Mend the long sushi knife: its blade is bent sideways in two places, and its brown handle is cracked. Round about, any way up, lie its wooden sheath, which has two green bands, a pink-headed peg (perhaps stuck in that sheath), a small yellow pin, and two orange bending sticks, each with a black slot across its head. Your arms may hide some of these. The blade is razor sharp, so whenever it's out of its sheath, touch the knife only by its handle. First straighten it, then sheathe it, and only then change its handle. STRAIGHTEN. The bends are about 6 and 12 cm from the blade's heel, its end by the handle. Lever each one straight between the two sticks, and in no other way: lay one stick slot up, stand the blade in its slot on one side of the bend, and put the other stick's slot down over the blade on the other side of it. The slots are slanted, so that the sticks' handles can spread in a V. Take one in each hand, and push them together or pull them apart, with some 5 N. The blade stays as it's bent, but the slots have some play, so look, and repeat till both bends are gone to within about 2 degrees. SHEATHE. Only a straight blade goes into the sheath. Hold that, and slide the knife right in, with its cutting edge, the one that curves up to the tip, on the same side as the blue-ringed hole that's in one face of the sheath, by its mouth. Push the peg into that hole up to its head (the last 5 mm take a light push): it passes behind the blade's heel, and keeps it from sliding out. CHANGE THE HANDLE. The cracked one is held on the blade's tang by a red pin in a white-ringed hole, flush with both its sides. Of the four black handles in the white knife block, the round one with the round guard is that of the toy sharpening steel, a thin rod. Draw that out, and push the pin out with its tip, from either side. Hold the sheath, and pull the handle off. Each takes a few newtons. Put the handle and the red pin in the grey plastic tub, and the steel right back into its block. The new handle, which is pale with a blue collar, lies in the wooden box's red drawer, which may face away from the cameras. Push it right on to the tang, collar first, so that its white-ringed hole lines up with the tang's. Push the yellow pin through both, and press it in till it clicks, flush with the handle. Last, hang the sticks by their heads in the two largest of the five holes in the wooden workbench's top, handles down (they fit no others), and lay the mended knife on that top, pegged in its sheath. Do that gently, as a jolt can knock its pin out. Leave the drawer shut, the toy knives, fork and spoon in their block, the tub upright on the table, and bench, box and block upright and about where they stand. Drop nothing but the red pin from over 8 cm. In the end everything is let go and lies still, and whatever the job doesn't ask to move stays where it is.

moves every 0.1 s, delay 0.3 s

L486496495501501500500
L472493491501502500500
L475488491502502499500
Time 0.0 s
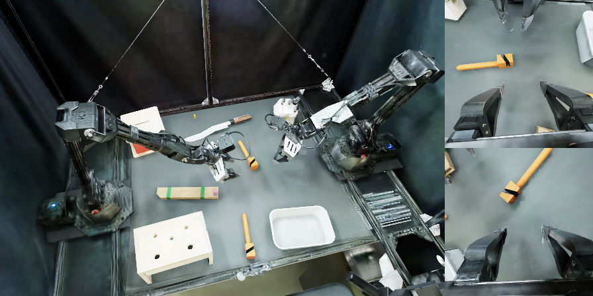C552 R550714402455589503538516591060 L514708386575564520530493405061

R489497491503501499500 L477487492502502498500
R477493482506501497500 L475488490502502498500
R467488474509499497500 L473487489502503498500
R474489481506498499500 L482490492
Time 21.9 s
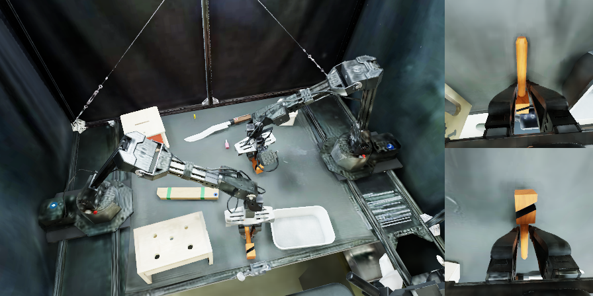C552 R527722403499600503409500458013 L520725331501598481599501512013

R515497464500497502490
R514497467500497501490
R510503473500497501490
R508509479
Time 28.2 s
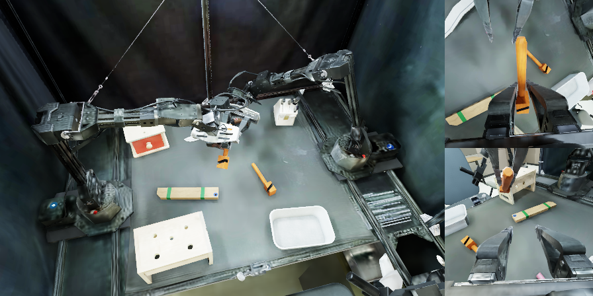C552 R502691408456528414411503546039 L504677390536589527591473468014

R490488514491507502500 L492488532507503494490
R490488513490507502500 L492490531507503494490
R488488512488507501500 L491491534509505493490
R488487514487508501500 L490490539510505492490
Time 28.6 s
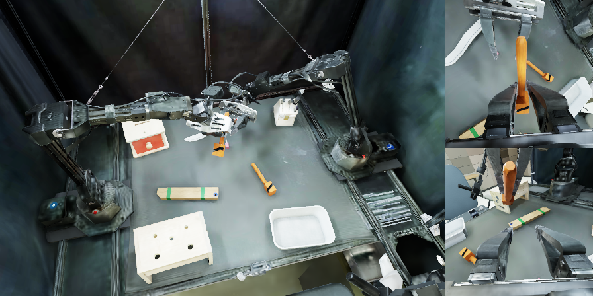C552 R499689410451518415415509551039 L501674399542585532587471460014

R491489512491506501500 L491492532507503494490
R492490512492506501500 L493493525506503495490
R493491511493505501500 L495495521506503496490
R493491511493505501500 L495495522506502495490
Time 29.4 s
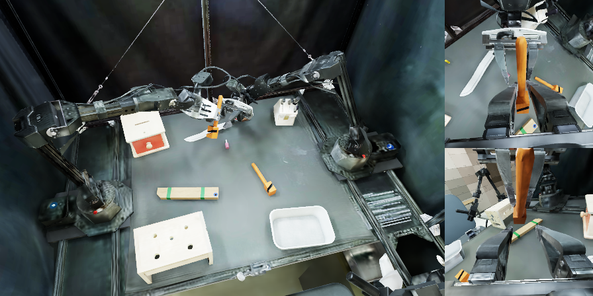C552 R493684415440501420422521559039 L496671417555573539578470446014

R497494508496503501500 L498495511503500497490
R497494507496502501500 L498496512503500497490
R498494507497502501500 L497496511503501498490
R498496506497502501500 L498495510
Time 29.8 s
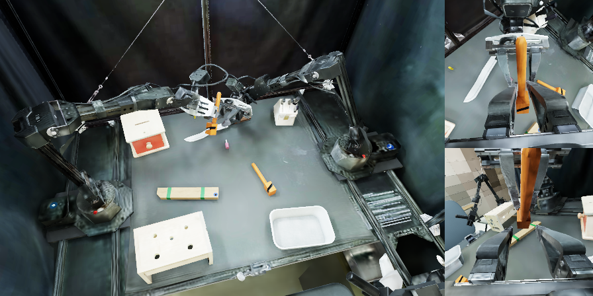C552 R492683416438498422424523560039 L495671421558571540576470443014

R498495507498502501500 L499496507
R499496505 L499495505
R499497505 L500496504
R500497505 L500496504
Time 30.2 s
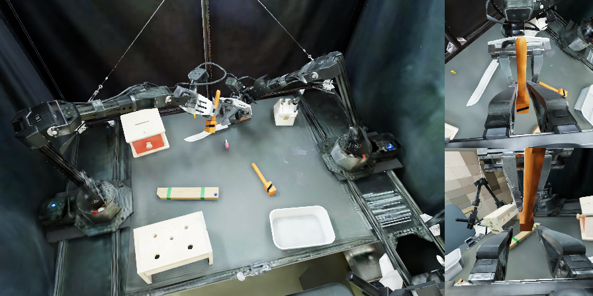C552 R491683417437495423424525561039 L494671423559569541575470441014

R500496505 L500496504
R500496504 L500496503
R500498504 L500496502
R500498502 L501497502
L501497501
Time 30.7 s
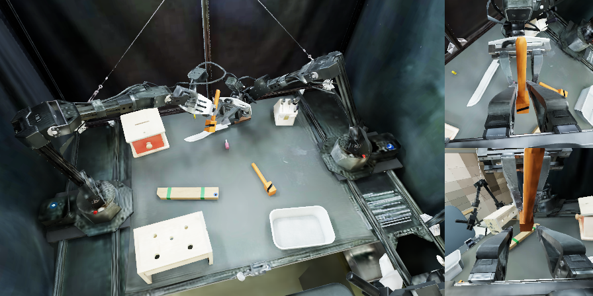C552 R491682418436495423425525561039 L494671423559569541575470442014

L501498501
L501497501
L501498501
L501498501
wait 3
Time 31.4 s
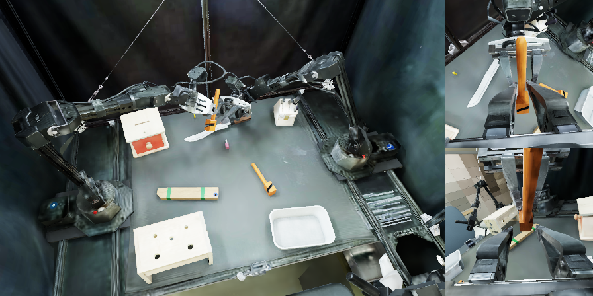C552 R491682418436494424425526561039 L494670424560569542575470442014

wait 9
R496502498497502503500
R492504496494504506500
R494505495495503504500
R497508493497501501500
R497506491
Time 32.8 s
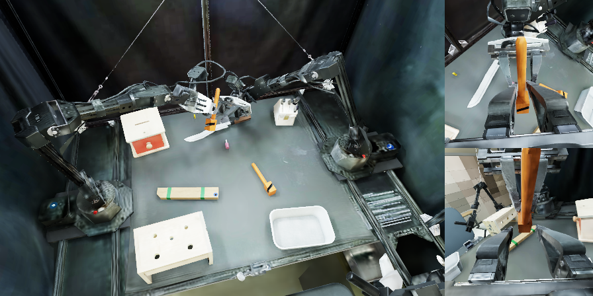C552 R490681419434491425426524562039 L494670424560568542575470442014

R495506490
R494506488
R495506490
R496505492
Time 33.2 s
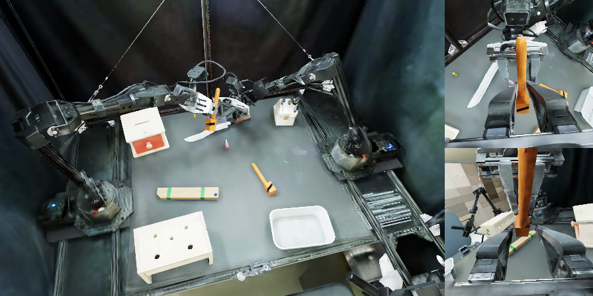C552 R488681418433487427426524563039 L494670424560568542575470442014

R495504493
R494504493
R494503491
R494504492
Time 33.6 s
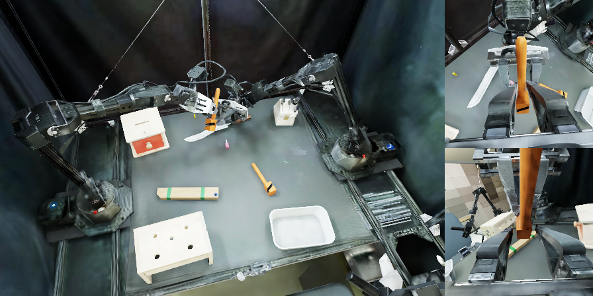C552 R487681416433487427426524563039 L494670424560568542575470442014

R497503494
R498504497
R499503497
R499505497
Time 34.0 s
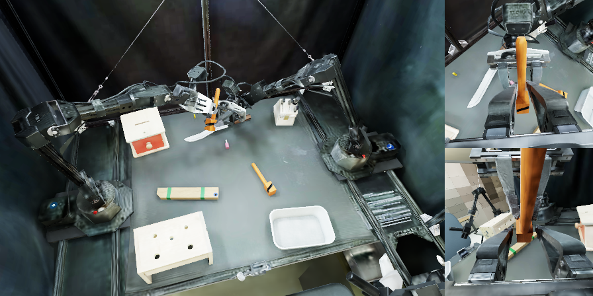C552 R486681414433487427426524563039 L494670424560568542575470442014

R499504497
R499504498
R499501498500499500471
R500500499500500500471
R500501500500500499482
R500501500500500499485
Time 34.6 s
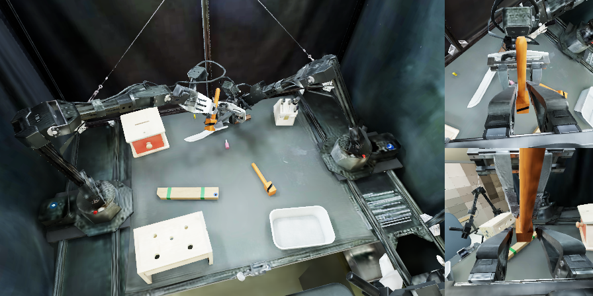C552 R485681413433487427426524563033 L494670424560568542575470442014

R500500500500500500485
R500500499500500500485
hold
hold
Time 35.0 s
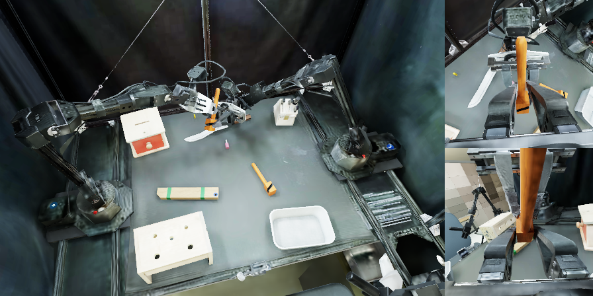C552 R485681413433487427426524563025 L494670424560568542575470441014

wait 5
L500499499500500499517
L500500500500500500517
L499501499500500500514
L499502499
R501499502
R501499502
hold
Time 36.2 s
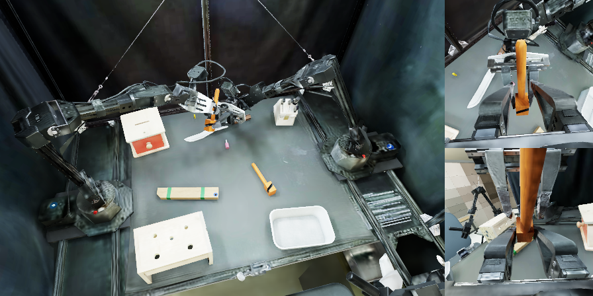C552 R485682413433487427426524563025 L494670424560568542575470442029

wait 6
L493494495
L486486491
R513494498502501493490 L481482488
R526488495505502486490 L480482487
R523486496506502488490 L486488491
R523488496507502487490 L493494496
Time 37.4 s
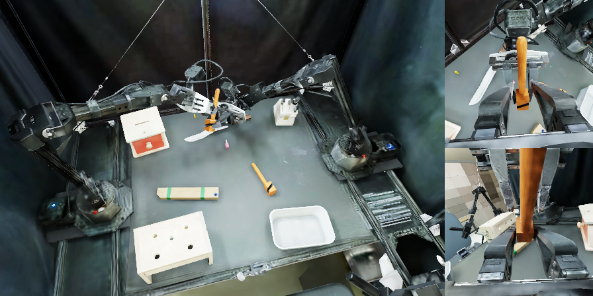C552 R486682412433488426426526563025 L491667422560568542575470441030

R527492494507502483490 L497499499
R529492492508502480490
R529494492509503480490
R527496491510502480490
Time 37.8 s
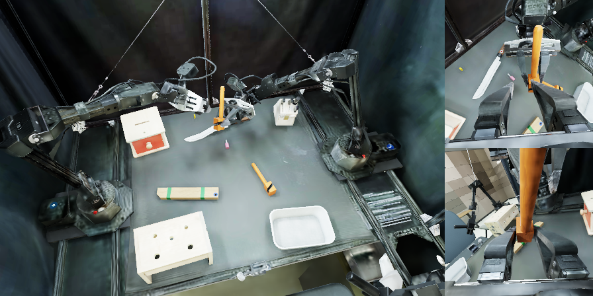C552 R494678411431504427433534566025 L487663419560568542575470441030

R526498492510502480490
R524501491509502480490
R523503490510502479490
R520504489509501481490 L507504513500504504500
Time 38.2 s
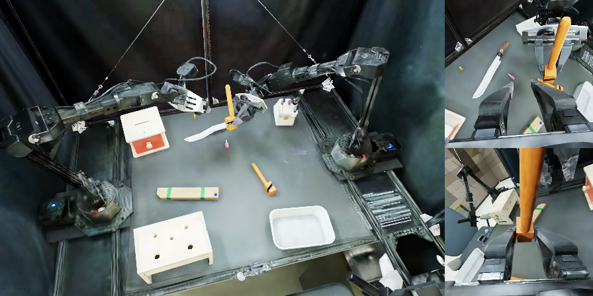C552 R505675408434529431445543571025 L487664419560568542575470441030

R517505489509501482490 L516508524500509509500
R510504493507501487490 L516508526500507508500
R507503494507500489490 L518511527500507507500
R506503494508501488490 L521516527500509508500
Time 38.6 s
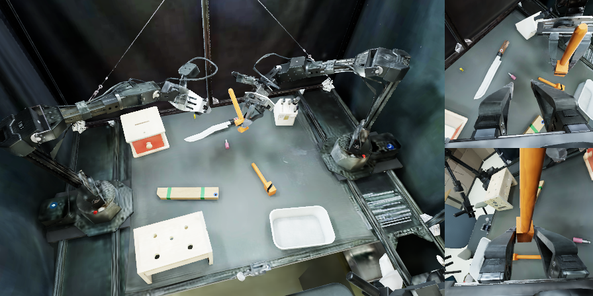C552 R514676405442551436459549577025 L488665421559570540574473438030

R505502494507501489490 L520516527500508508500
R505503493507500489490 L518518526500508508506
R504504494507500488490 L519522525500508508506
R503504494507500488490 L517522525500508507500
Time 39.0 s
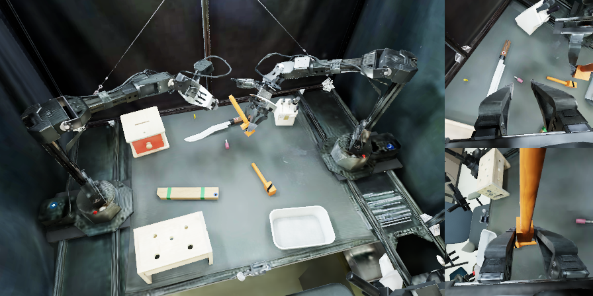C552 R519678404450564441468550580025 L493669429555576535570481431030

R503506494507500488490 L517524524500507506505
R503508493507500487490 L517525524500507506505
R501508493506500488490 L516525522500507506500
R500511492507500487490 L515525521501507505500
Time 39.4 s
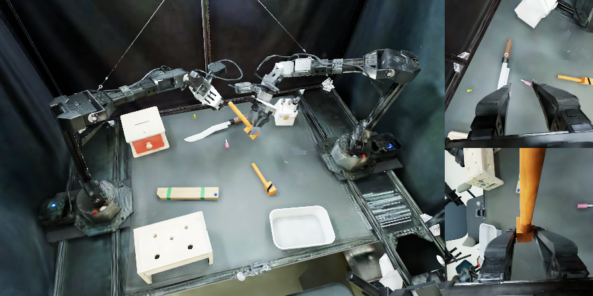C552 R523680401463576447479549585025 L499680438549582528563489423036

R500512493507500487490 L515526521501506505500
R499513493506500487490 L515525519501506505500
R498514492506500487490 L514526519501506505500
R497515492506500486490 L514527520501506505500
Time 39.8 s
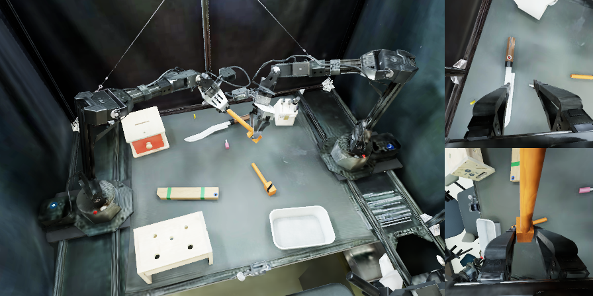C552 R526682399476585454489545589025 L504691445544587523556494417040

R497515492506500487490 L512526518501505504500
R497516492506500487490 L511527518501505504500
R496517492506500487490 L513527519501505504500
R496516492506500488490 L512526518501505504500
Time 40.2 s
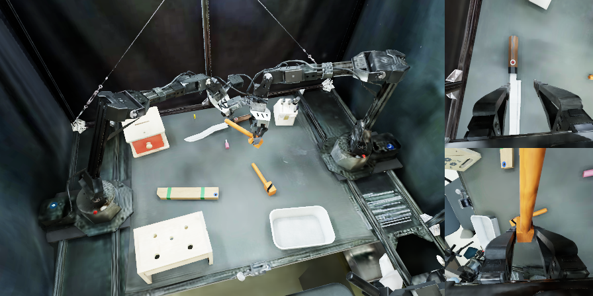C552 R528687397491591460498540591025 L509703451539590520549498413040

R495520491507500485490 L508513512501503502500
R494524489508500482490 L505500507
R492528488508500480490 L504491504
R491530488509500480490 L503492504
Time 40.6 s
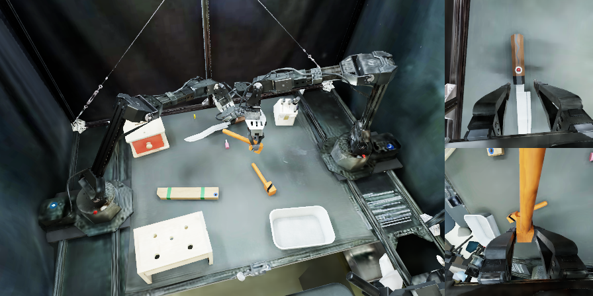C552 R529691395504594465505535594025 L512715455535592517544500410040

R490532488509501480490 L503492503
R489534488509501480490 L503491503
R486536487508500481490 L503493502
R485537488508501481490 L502494502
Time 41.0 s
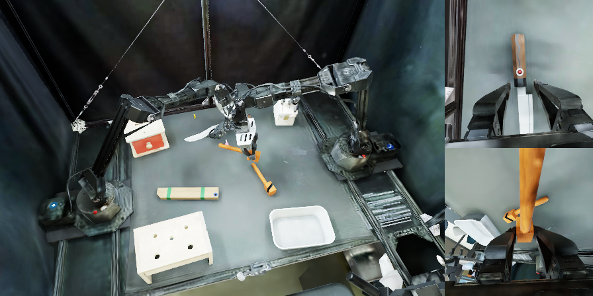C552 R528701392530592474515522596025 L512717456534593517543501410040

R488527491506500488490 L501496500
R489526493504500491490 L500497500
R489528494504500493490 L501497500
R492522495503499496490 L501497500
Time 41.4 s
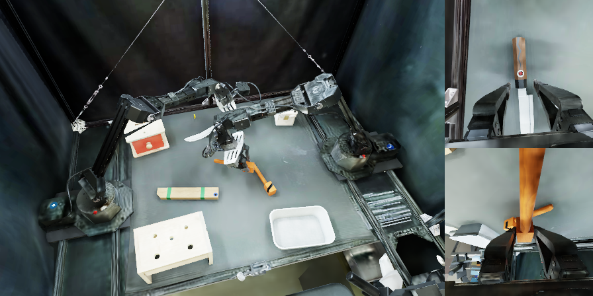C552 R525712388551584482521508597025 L513715457535592518543501410040

R495517496
R496516496 L500497501
R496512497 L500498500
R496507498
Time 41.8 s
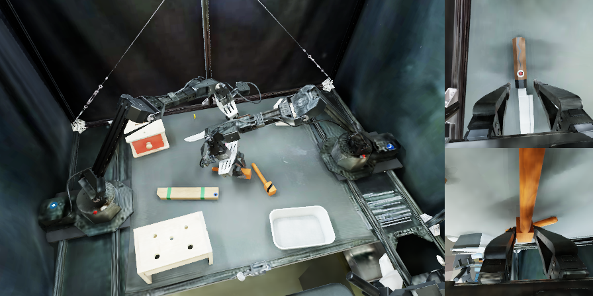C552 R523720387558580484522503597025 L513715457535592518543501410040

R497503498500499501518
R498502498500499500518
R497502498500499501514
R497502498
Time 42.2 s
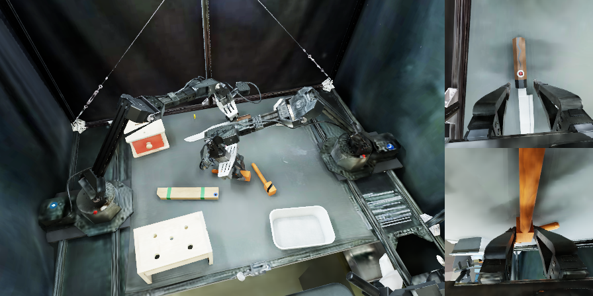C552 R522723387558580485522502597026 L513715457535592518543501410040

R497501498
R498501498
hold
hold
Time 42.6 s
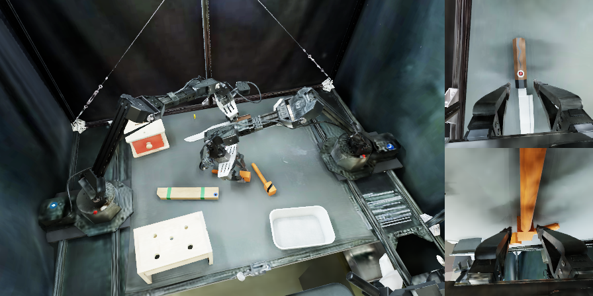C552 R522724387558580485522502597041 L513715457535592518543501410040

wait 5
R499494501
R498488501
R496486500
R496487501
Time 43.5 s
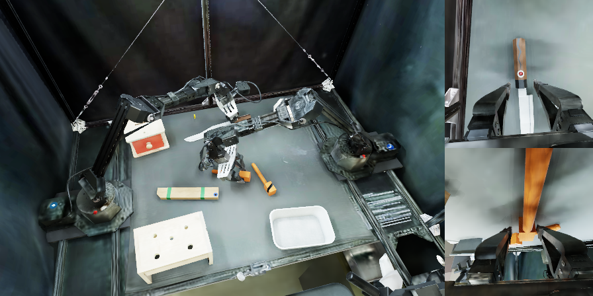C552 R521724386557580485521503598041 L513715457535592518543501410040

R497488501
R497489502
R498491501
R498490501
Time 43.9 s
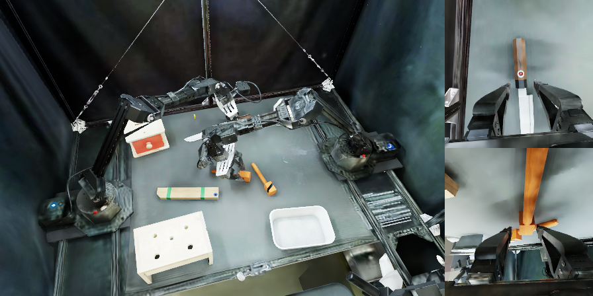C552 R520720386558580486520503598041 L513715457535592518543501410040

R497490501
R498492501
R499495501
R499497501
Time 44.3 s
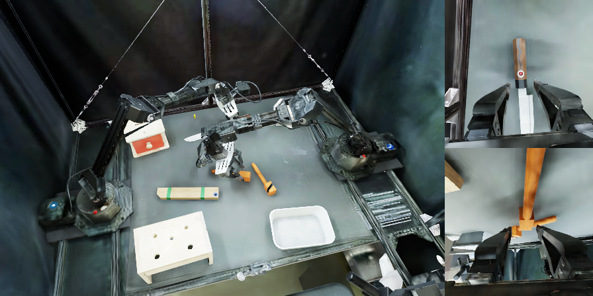C552 R520717386558580486520503598041 L513715457535592518543501410040

R500497500
R500497501
R500498501
hold
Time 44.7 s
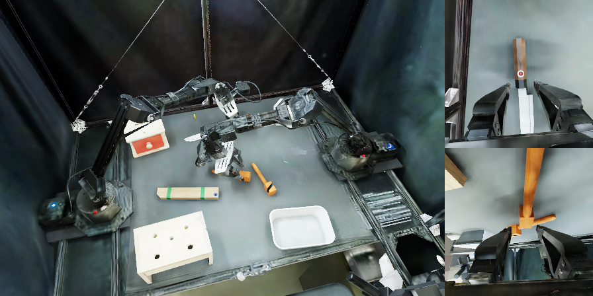C552 R519716386558580486520503598041 L513715457535592518543501410040

R499498501
R499498501
R500499501
hold
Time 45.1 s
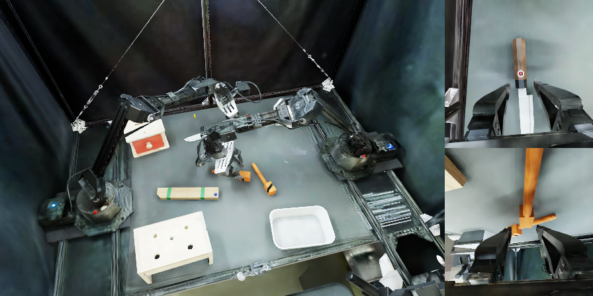C552 R519716386558580486521503598041 L513715457535592518543501410040

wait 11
R503485502499500501500 L502509501
R507471503498500503500 L503516502
R506472504498500503500 L503517502
R514476509496500505500 L504526501499499502500
R521477511494499508500 L506530501
R516484509495499507500 L506524501
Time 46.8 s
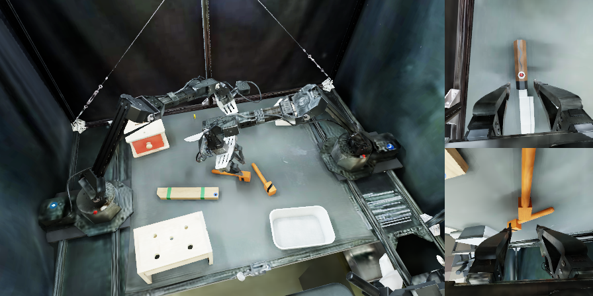C552 R520711387556582485521504598041 L513715458536591519543502410040

R517483511495500508500 L504515501
R522482512493499508500 L504509500
R517486509495499507500 L504508499
R517485511494500507500 L503508499
